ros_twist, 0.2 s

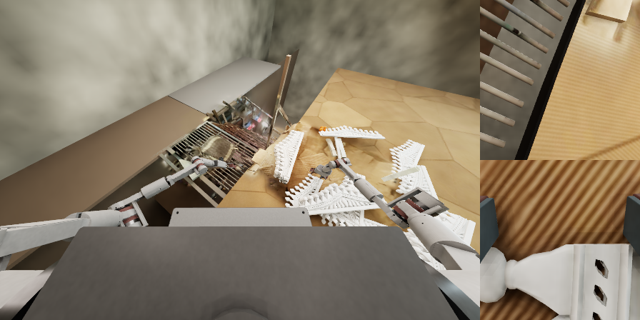R 645 -608 12, 31 -23 -92, -60 -80 0, 63. L 635 72 145, 37 -50 -78, -21 -87 45, 78. Base. Camera 114 -1 956, 59 0 -81, 0 -100 0

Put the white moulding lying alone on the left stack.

right_twist: {linear: {x: 0.000, y: 0.000, z: 0.000}, angular: {x: 0.00, y: 0.00, z: 0.00}}
right_gripper: {position: 0.062}
left_twist: {linear: {x: 0.000, y: 0.000, z: 0.000}, angular: {x: 0.00, y: 0.00, z: 0.00}}
left_gripper: {position: 0.078}
cmd_vel: {linear: {x: -0.042, y: 0.023}, angular: {z: 0.03}}
